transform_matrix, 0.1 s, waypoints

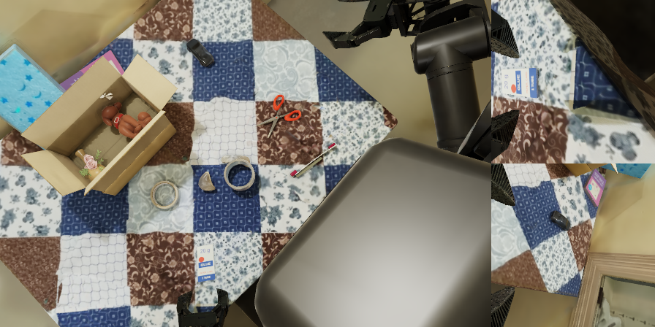R 378 -453 264, 76 28 -58, 35 -94 1, 95. L 125 237 55, 36 -30 -88, 64 77 0, 67. Camera 169 33 1015, 12 -12 -98, -71 -70 0
right matrix: 0.541 0.352 0.763 0.378 0.213 -0.936 0.281 -0.453 0.813 0.010 -0.581 0.264; gripper: 0.095
left matrix: -0.676 0.642 0.363 0.125 0.567 0.767 -0.300 0.237 -0.471 0.003 -0.882 0.055; gripper: 0.067

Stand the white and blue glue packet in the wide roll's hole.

left matrix: -0.673 0.645 0.363 0.125 0.570 0.764 -0.302 0.237 -0.472 0.004 -0.881 0.055; gripper: 0.066
